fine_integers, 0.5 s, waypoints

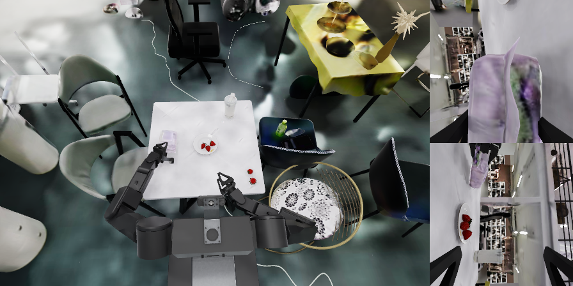R 341 -50 142, 80 59 4, -3 -2 100, 89. L 585 259 73, 85 -41 -34, -31 14 -94, 50. Camera -149 2 1307, 52 -3 -85, -4 -100 1
34110,-4980,14165,8160,16240,16864,8892,58522,25938,7293,-11586,18322,-12969,5001

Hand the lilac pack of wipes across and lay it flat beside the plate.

33775,-5480,13076,8351,16551,16512,8955,59348,26087,6904,-11981,18869,-12217,9918
